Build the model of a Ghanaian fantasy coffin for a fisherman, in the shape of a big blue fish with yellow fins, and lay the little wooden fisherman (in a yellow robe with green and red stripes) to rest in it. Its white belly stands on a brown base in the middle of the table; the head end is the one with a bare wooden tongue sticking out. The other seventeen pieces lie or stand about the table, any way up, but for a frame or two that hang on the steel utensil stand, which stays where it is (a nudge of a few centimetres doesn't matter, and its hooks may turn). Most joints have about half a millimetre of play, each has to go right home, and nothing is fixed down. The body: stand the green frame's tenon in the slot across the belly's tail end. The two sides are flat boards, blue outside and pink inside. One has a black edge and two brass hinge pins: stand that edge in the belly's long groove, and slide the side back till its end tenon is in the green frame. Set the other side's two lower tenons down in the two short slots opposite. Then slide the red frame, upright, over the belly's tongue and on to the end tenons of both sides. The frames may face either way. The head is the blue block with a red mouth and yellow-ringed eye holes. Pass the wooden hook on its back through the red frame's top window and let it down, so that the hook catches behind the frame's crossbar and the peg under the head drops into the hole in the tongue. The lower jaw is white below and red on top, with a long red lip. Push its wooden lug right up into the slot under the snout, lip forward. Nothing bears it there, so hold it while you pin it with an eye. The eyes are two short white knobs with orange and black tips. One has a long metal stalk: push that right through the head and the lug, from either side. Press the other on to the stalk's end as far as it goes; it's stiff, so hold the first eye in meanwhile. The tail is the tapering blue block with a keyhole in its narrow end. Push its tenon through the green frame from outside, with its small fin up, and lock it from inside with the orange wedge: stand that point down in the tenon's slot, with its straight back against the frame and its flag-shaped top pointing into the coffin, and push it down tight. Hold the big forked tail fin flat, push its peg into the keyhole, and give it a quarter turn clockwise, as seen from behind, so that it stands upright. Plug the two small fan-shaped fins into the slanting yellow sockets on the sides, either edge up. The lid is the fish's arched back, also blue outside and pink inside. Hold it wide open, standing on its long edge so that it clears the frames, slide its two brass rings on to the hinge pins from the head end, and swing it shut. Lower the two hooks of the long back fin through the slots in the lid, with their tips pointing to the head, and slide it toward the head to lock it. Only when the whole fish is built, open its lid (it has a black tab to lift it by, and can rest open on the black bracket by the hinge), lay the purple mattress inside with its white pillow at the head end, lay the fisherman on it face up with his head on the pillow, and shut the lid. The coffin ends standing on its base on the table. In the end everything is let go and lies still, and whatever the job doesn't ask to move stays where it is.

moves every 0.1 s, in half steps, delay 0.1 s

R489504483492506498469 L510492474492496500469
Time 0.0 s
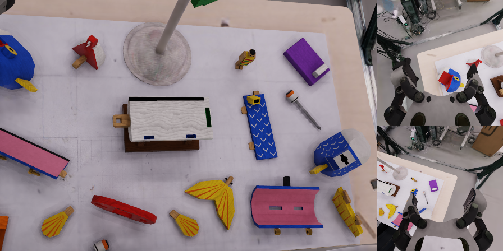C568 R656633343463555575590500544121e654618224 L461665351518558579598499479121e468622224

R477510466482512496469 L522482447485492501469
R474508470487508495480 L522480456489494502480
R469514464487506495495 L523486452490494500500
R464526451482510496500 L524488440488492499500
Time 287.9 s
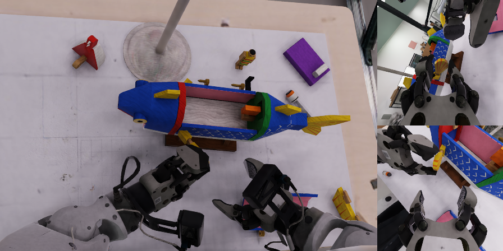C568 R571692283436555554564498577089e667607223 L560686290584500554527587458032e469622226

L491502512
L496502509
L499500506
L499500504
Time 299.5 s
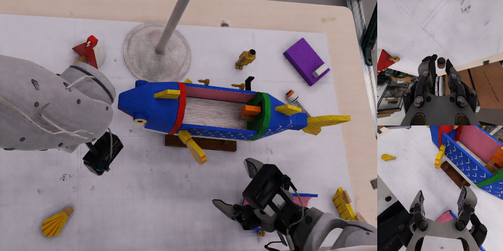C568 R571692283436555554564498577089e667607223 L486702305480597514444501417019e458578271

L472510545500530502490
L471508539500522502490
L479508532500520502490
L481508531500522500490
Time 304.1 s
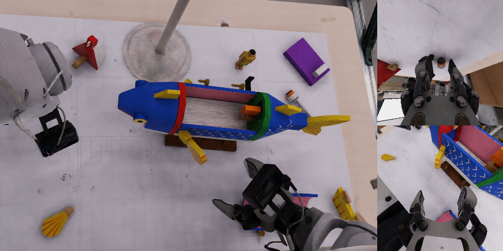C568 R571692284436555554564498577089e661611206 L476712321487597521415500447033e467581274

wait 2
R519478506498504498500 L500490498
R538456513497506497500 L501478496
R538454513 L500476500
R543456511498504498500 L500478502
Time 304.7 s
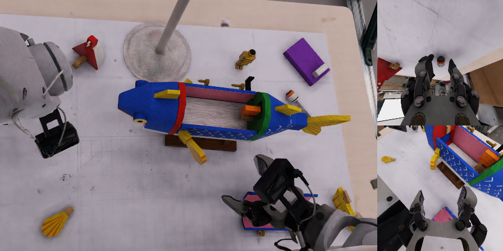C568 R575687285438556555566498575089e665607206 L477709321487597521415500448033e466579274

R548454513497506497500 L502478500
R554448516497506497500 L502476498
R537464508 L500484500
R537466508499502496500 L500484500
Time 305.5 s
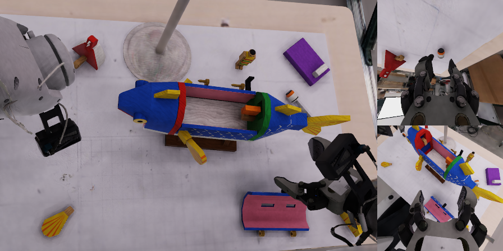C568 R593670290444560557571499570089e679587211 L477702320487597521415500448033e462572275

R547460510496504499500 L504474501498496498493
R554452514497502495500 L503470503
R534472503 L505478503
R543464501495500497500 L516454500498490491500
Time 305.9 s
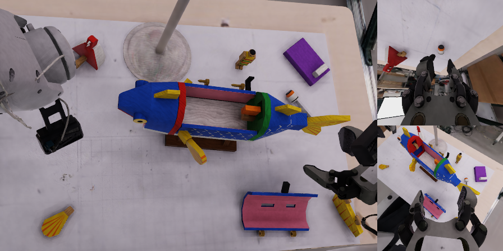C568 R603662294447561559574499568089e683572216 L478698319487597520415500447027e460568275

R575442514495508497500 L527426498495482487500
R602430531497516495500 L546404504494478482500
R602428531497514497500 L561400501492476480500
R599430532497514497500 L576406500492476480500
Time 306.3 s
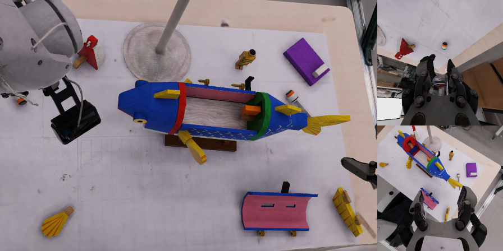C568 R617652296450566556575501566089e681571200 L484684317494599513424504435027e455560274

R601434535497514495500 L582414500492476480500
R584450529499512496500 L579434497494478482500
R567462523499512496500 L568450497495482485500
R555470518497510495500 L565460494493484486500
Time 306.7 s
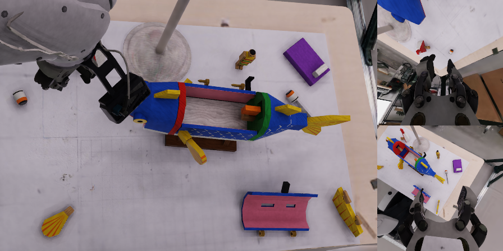C568 R634641301457569558581501559089e677571191 L499669316505600507437508423027e454553273

R536480514498506498500 L539474498496490491500e516476510
R513492507 L543478499498492491500e522476511
R502498502 L553478493496486491500
L570474491494484489500
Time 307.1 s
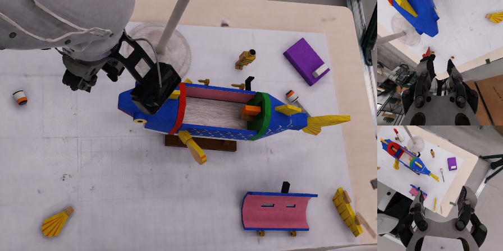C568 R640638303460571558583501556089e677571190 L509664315512599503445509417027e456550274

L548482496498492491500
L548488496498492491500
L561490491494484489500
L576488488493484486500
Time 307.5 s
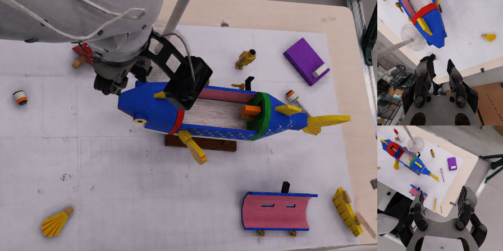C568 R640638303460571558583501556089e677571190 L519661313518598502452510413027e458550275

L546492494495490493500e520498511
L546498496495490493500
L559502494494484489500
L572504487495482487500
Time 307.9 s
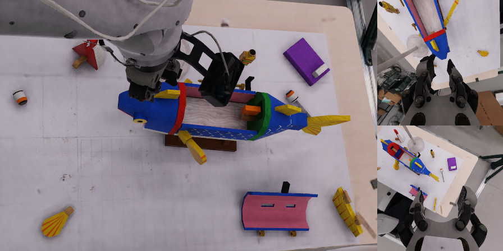C568 R640637303460570558583501556089e677571191 L533659311526596499464509407027e463551278

L545502490495490493500
L545508490495490493500
L559516493494484489500
L571520485491484486500
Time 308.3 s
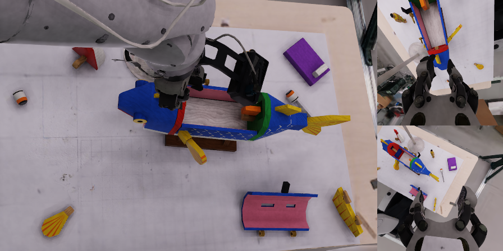C568 R640637303460570558583501556089e677571191 L544661309533594499474508404027e467555279

L543512491496490491500
L541518491496488491500e510536500
L551526491494484489500
L552532485492484488500
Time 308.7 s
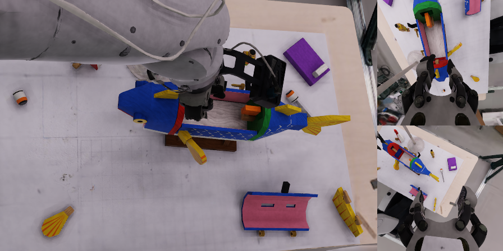C568 R640637303460570558583501556089e677571191 L554665307541591499484506401027e470561280

L539522488494488490500
L528520492495492493500
L524520495497492495500
L520518494497492495500
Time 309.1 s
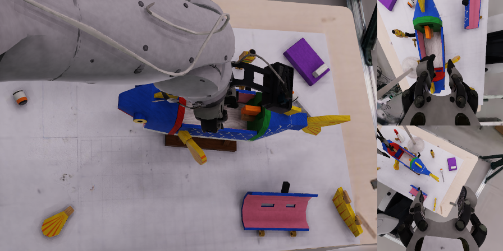C568 R640637303460570558583501556089e677571191 L562670305546589499492503400027e473568280

L517514496497494495500
L515510499497496495500
L513508499498496498500
L511510498498494498500
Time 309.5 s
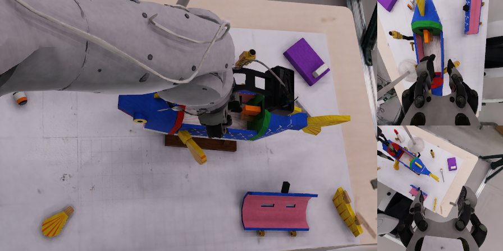C568 R640637303460570558583501556089e677571191 L565673304549587499496501400027e475571280

L511510496498496498500
L511508498498496498500
L508504500
hold
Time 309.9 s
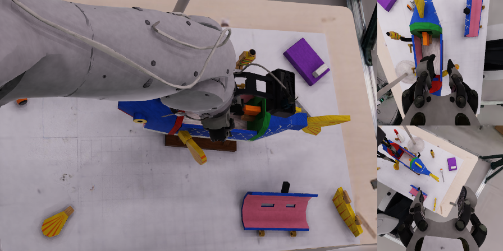C568 R640637303460570558583501556089e677571191 L567675304550587499498500400027e476573280

hold
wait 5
L508514502
L516528500
L511522496
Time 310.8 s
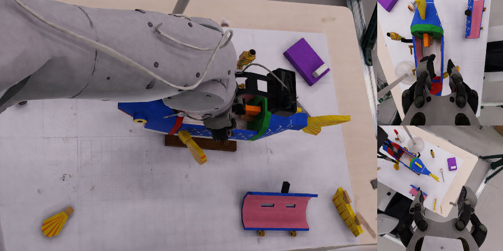C568 R640637303460570558583501556089e677571191 L568676304550586500499500400027e478575280

L509520496
L508524500
L509524498
L503516497
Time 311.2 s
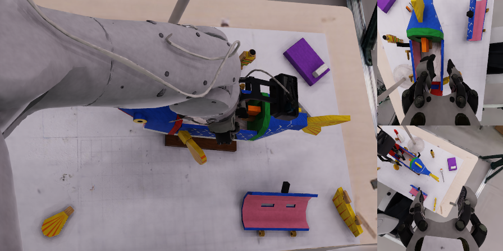C568 R640637303460570558583501556089e677571191 L571680304551586500499500400027e481578280

L502512498
L504514499
L505516497
L505516495
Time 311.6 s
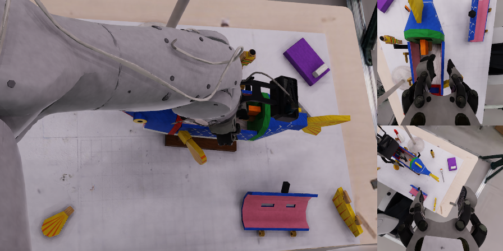C568 R640637303460570558583501556089e677571191 L572682304551586500499500400027e483579279

L505516497
L503514497
L498508498500502500473
L497504497500502500473
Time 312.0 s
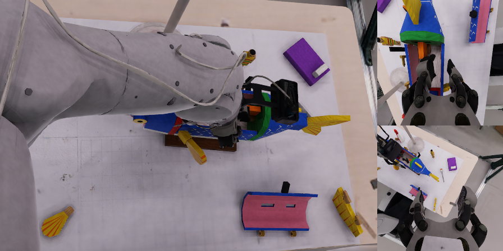C568 R640637303460570558583501556089e677571191 L574685304551586500499500400021e485581279

L496502499500500500486
L496504499500500500494
L496504499500500500494
L496502499500500500494
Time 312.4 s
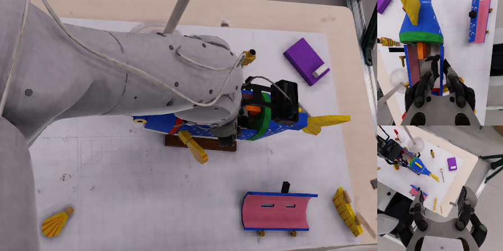C568 R640637303460570558583501556089e677571191 L574685304551586499499500400007e485581279

L496502499
L496504499
L496504499
L496502499
L496502499
L496504499
L496504499
L496502499
L496502499
L496504499
L496504499
L496502499
L496502499
L493502496500492500494
L491500494500484500494
L486500491500480500494
L482502488498480502494
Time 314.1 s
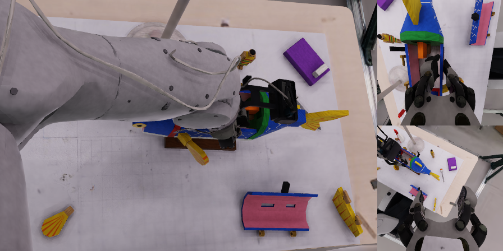C568 R640637303460570558583501556089e677571191 L574684304552585505507501400007e483582278

L480502487498482502494
L480502487498482502494
L481504485498482502494
L481506485498482502494
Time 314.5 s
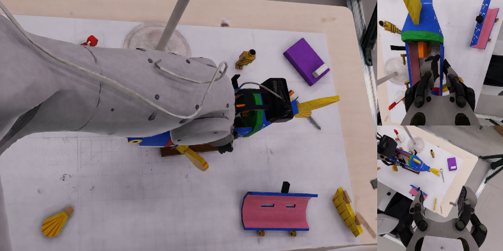C568 R640637303460570558583501556089e677571191 L571684303551585511519501402007e479582277

L479506485498480502494
L477506485498480502494
L477506483496482501494
L477508483495482503494
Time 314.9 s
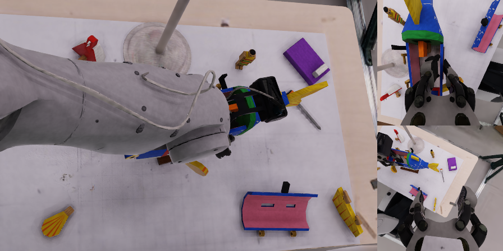C568 R640637303460570558583501556089e677571191 L568684302549585520535502406007e474584276

L477508483497480503494
L479508483498480502494
L477508483496482501494
L477508483496482501494
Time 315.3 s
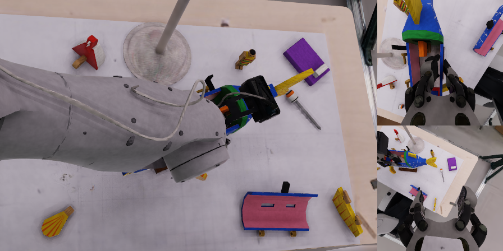C568 R640637303460570558583501556089e677571191 L565684301546585527548502412007e471586274

L477508483496480501494e480520481
L477508483496480501494e482522482
L477508483496480501494
L477508483495480503494
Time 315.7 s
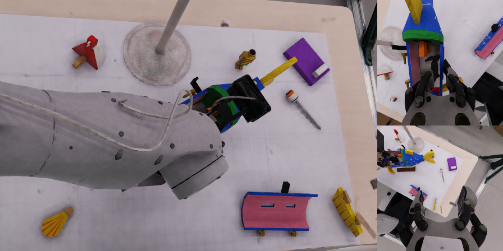C568 R640637303460570558583501556089e677571191 L562683300542584533560501420007e468589271

L475508482495480503494
L475508482496482501494
L475508484496480501494
L475508484496480501494
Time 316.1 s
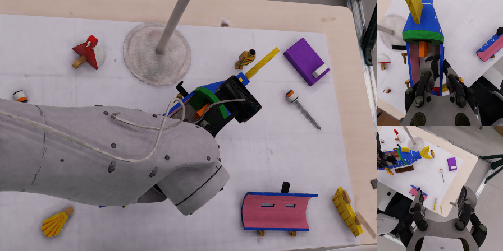C568 R640637303460570558583501556089e677571191 L558683299537585538571501429007e466591268

L475508484496480501494
L475508484496480501494
L475508484496480501494
L475508484498480502494
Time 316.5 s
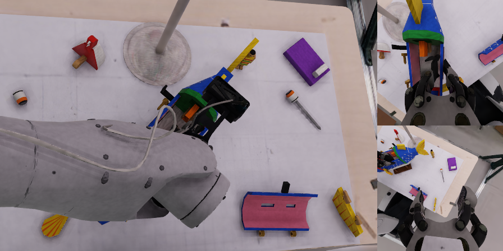C568 R640637303460570558583501556089e677571191 L555683298531585543580500440007e464594265

L475508484498482502494e488526473
L477508485496484501494e488524473
L481510485494486501494
L481510485496486501494
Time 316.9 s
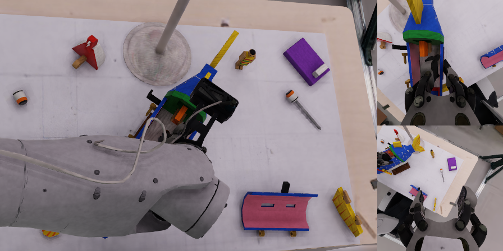C568 R640637303460570558583501556089e677571191 L551683297526584547587500450007e462598261

L479508485495486503494
L479510485495488503494
L487508487496492501494e494514482
L490508488e495512485
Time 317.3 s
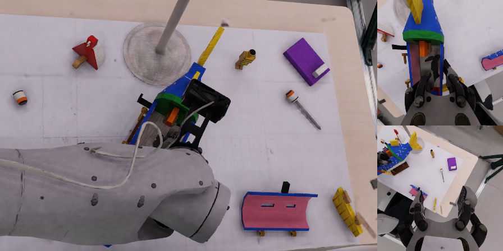C568 R640637303460570558583501556089e677571191 L549683297522585549591500458007e461600259

L492510488
L492508488
L492508488
L494508489
L494508490
L494510490
L494508489
L494508489
L494508489
L494508489
L494508490
L490508488496496501494
L489506485498494502494
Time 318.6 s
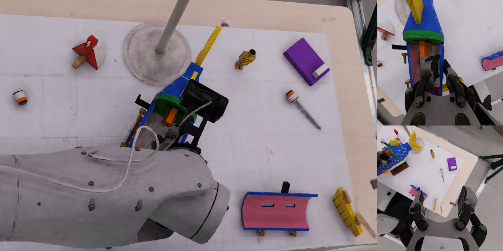C568 R640637303460570558583501556089e677571191 L548683296522585549591500459007e461602257

L487504485498492502494
L487504485496490501494
L492504490496494499494
L497504493
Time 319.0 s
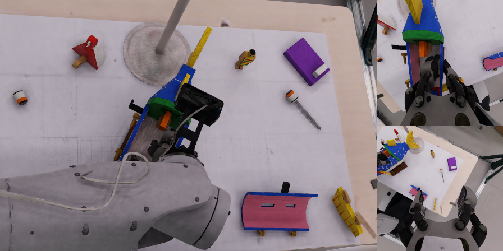C568 R640637303460570558583501556089e677571191 L546683295518585549593501464007e460606251

L499504496
L499504496
L499504496
L499504496
L499504496
L499504496
L499504496
L499504496
L499504496
L499504496
L499504496
L499504496
L499504496
L499504496500500500520
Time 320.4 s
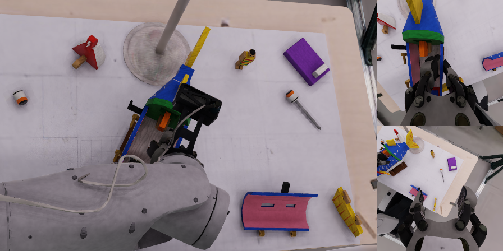C568 R640637303460570558583501556089e677571191 L546683295519585549593500464007e459607250

L499504496500500500520
L498502498500500500515
L500494508
L500494508
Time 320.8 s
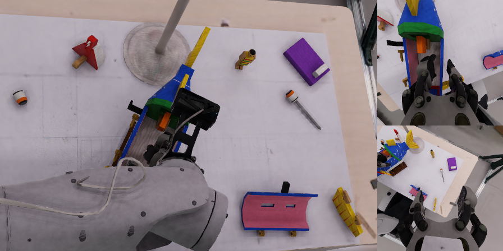C568 R640637303460570558583501556089e677571191 L546685293518586547593500464025e459607249

L502494509
L502494509
R486494526 L499482504
R474486552 L498470498
R474486545 L500474500
R468490544 L500478500
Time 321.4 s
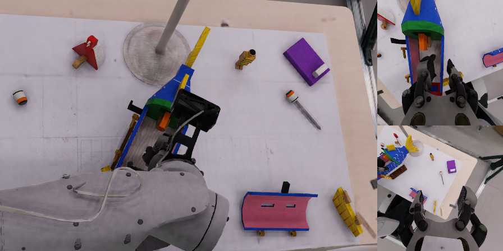C568 R637636309460570559583501556089e680571197 L545683291518586547593500464026e458608247

R460492551 L498476502e495510478
R451488557 L498472500
R468492534 L502480500
R463496529494494501500 L500480502e498510481
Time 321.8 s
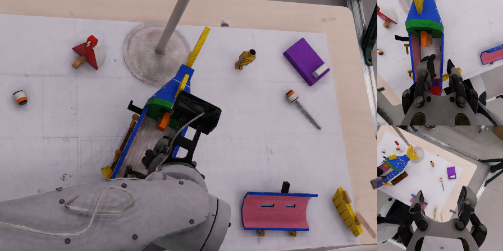C568 R630634318460570559583501556089e683570210 L544679289518586547593500464026e456609243

R451500536487496503500 L498476502e497512475
R439498544487494503500 L498474498
R459500526491494502500 L502480502
R457504519489494502500 L497482503
